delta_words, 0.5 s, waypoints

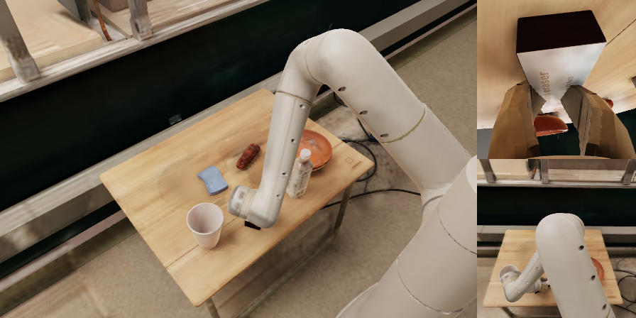R 74 928 669, 11 80 59, -93 -13 35, 59. Camera 952, 0 73 69, 100 0 0

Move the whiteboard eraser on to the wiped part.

R left 1 up 16 near 1 close 41
